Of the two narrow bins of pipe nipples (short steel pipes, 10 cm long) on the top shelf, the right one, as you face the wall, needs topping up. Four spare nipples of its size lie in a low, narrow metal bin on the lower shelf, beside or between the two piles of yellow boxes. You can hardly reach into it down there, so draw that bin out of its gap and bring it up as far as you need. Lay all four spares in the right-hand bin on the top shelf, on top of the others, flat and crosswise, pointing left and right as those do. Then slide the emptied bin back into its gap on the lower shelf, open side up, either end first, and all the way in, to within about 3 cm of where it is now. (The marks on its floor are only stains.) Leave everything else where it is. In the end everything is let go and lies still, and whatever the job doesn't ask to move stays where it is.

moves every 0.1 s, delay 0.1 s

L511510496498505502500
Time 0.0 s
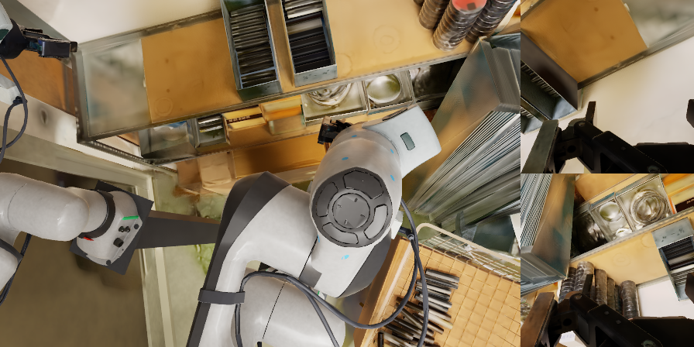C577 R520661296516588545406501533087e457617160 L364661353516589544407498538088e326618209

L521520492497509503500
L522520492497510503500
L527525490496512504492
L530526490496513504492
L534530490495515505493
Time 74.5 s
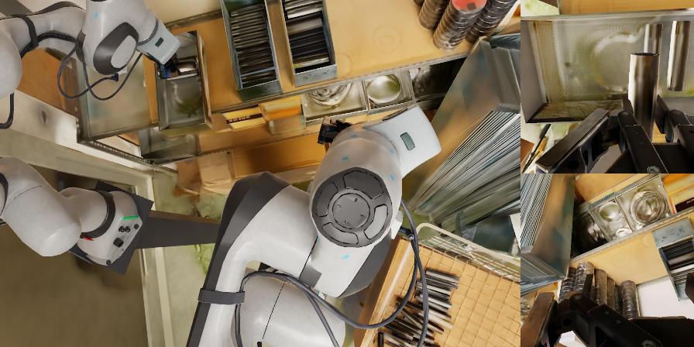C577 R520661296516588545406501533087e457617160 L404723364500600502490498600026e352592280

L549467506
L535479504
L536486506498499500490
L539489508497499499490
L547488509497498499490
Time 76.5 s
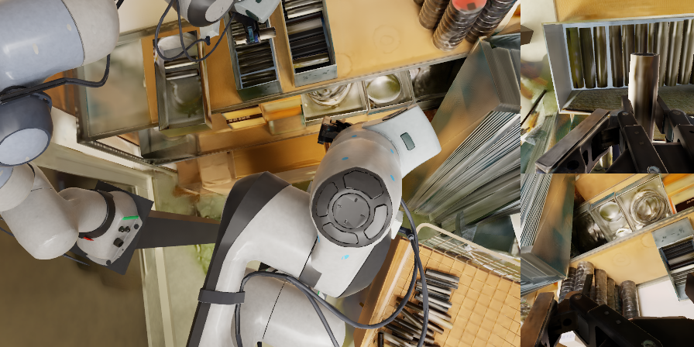C577 R520661296516588545406501533087e457617160 L460718378500600501487499599026e381607299

L551490507497498498490
L542488504497499498490
L544489505497499498490
L544490505497499498490
L544489505497499498490
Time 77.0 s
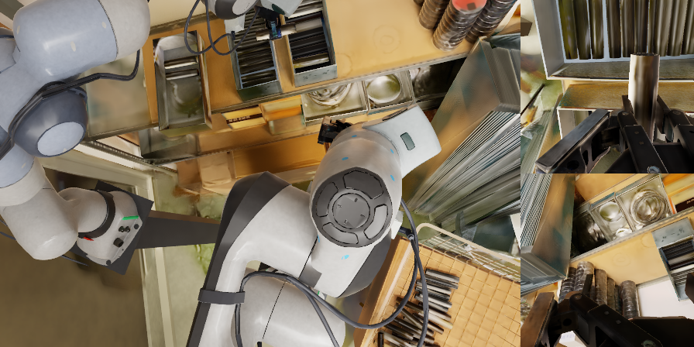C577 R520661296516588545406501533087e457617160 L473721381500600501485499599026e389616304

L542489504497499497490
L533486501498499497490
L528485500498500498490
L524483499498500498490
L523482498497500498490
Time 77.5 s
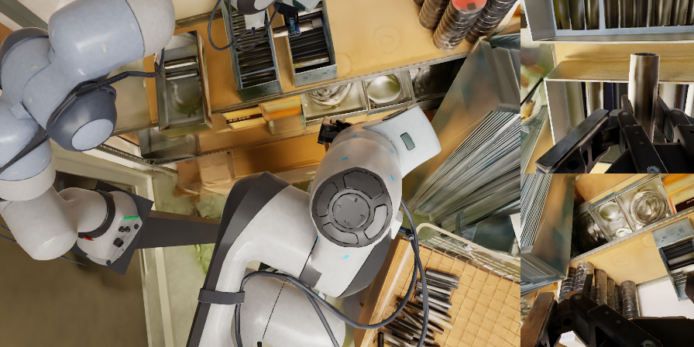C577 R520661296516588545406501533087e457617160 L483724384500600500485500599026e396624308

L522482497498500498490
L521482497498500498490
L520482496498499498490
L520482496498499498490
L519482496498500498490
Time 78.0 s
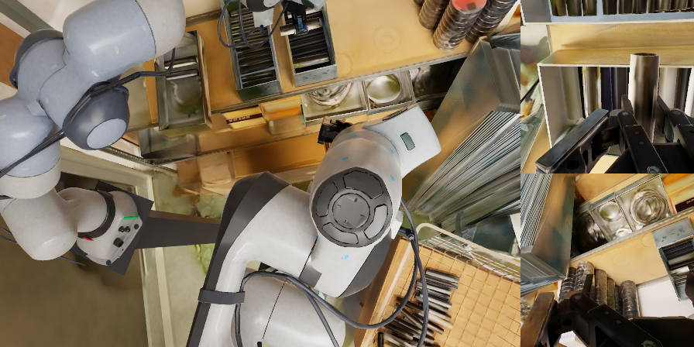C577 R520661296516588545406501533087e457617160 L487725386500600500484500599026e398629310

L517481495498500498490
L514480494497500498490
L512479493497500498490
L510478493498500498490
L509478493498500498490
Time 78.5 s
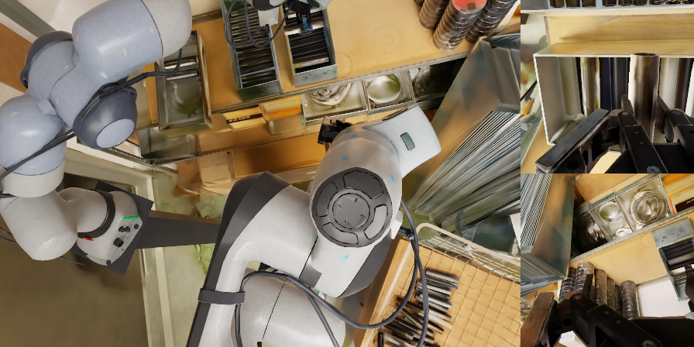C577 R520661296516588545406501533087e457617160 L489726387500600500484500599026e400632311

L509478492498500498490
L507480493
L504485495
L500491497
L497497498
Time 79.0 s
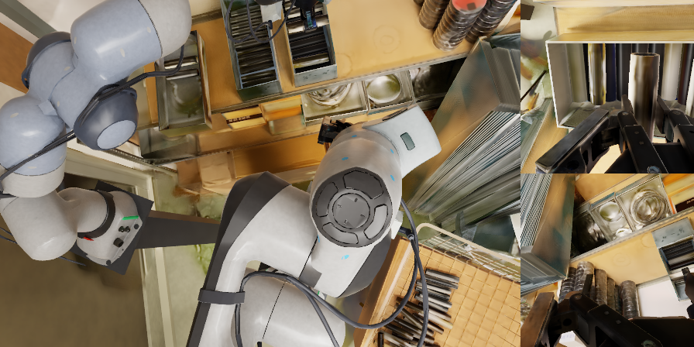C577 R520661296516588545406501533087e457617160 L493721385502600498484502599026e400632311

L496499499
L496501500
L496501500
L496501500
L497501499
L497500499
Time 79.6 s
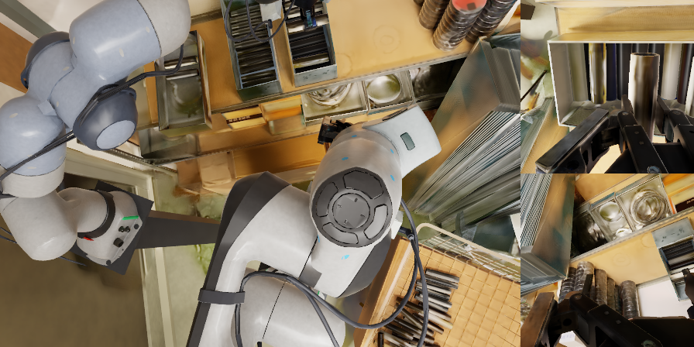C577 R520661296516588545406501533087e457617160 L492720385502600498484502599026e400632310

hold
hold
hold
hold
L502501501
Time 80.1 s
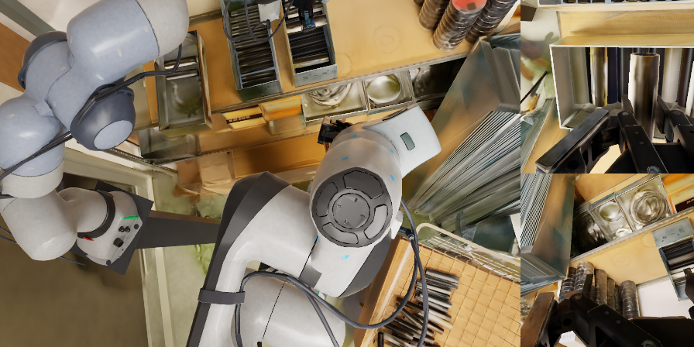C577 R520661296516588545406501533087e457617160 L491720384502600498484503599026e400631310

L502501501
L502501501
L502501501
L502501501
hold
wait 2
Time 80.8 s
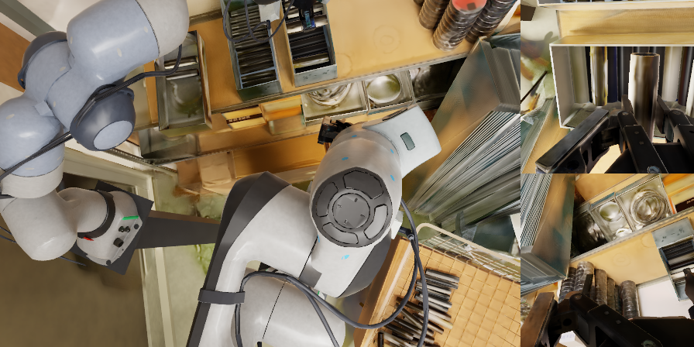C577 R520661296516588545406501533087e457617160 L492720384502600498484502599026e400631310

hold
L502503500
L503505500
L503517500
L503529500
L502539501499500501490
L502544501
L503545501
L504544502
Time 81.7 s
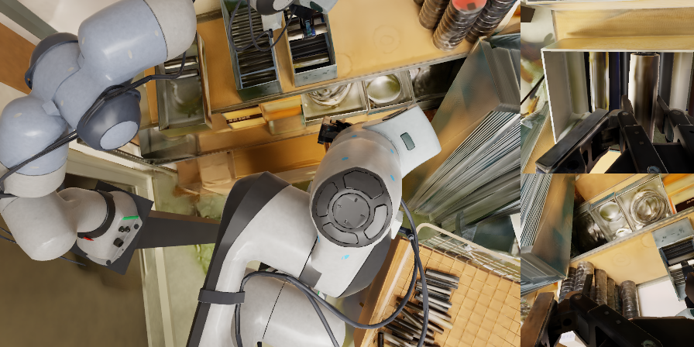C577 R520661296516588545406501533087e457617160 L491730384501600497484503599026e401634311

L503541501
L504537501500500501490
L504529500
L504523500
L505516502
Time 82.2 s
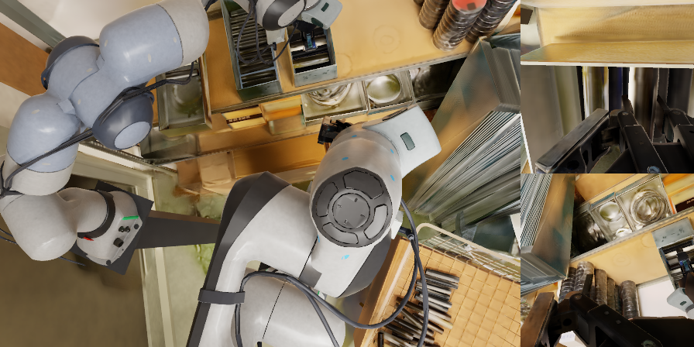C577 R520661296516588545406501533087e457617160 L491744383500600497484503599026e404640312

L505511503
L504508503
L505506503
L505504503
L505504503
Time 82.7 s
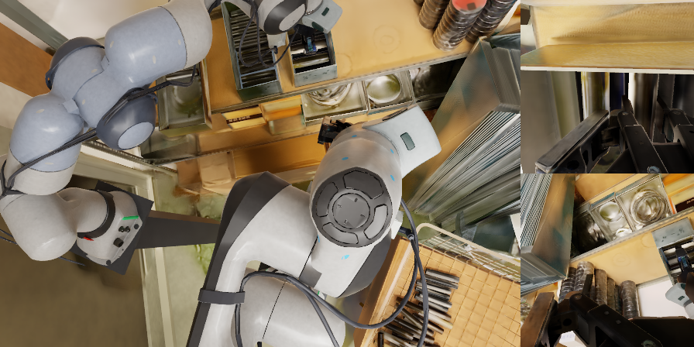C577 R520661296516588545406501533087e457617160 L491747383500600497484503599026e404641313

L505504503500499500514
L505504503500499500510
L505503503500499500510
L504503503
L502502501
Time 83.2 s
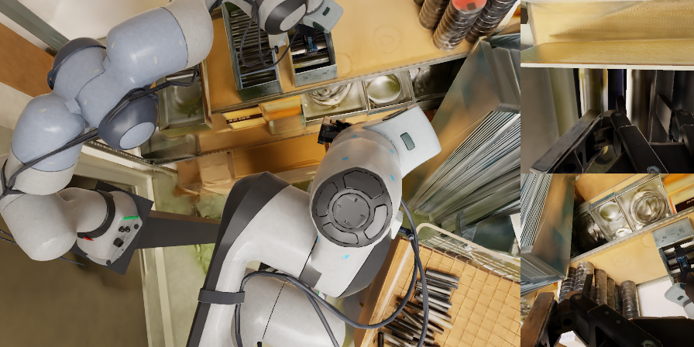C577 R520661296516588545406501533087e457617160 L492747384500600497484503599036e405642313

hold
L498501499
L498501498
L497501498
L497501498
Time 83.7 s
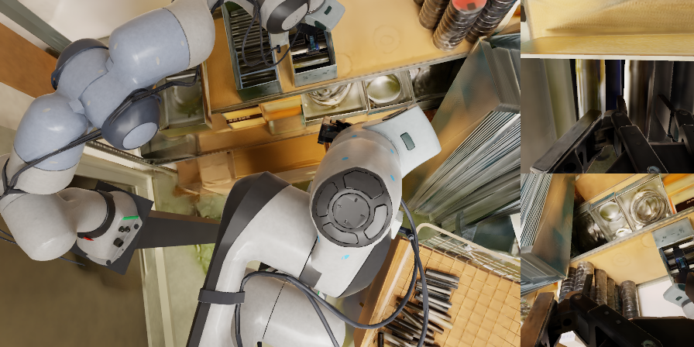C577 R520661296516588545406501533087e457617160 L493747384501600498484503599036e405643313

L498501498
L498485499
L498468500
L498444501
L499424502
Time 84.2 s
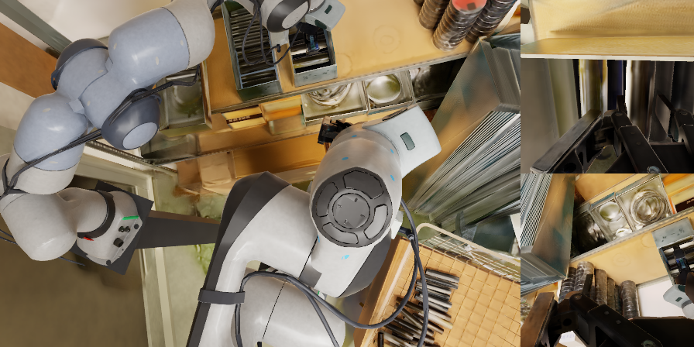C577 R520661296516588545406501533087e457617160 L493745384499600496483503599036e405642313

L489413501
L478412500501501499500
L463434497
L451457494
L441477490
